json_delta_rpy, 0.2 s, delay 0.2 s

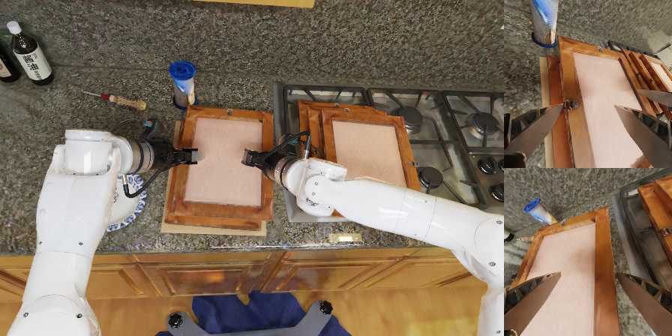R 630 45 105, 67 24 -70, -5 -93 -36, 85. L 646 235 103, 45 -58 -68, -38 -81 44, 85. Camera 151 199 878, 50 -14 -86, -10 -99 11

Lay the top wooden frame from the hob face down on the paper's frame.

{"right": {"position": {"x": -0.1, "y": 1.0, "z": -16.4}, "grip": 0.99}, "left": {"position": {"x": -0.2, "y": 0.8, "z": -16.1}, "rotation": {"roll": 0.1, "pitch": 0.2, "yaw": -0.2}}}
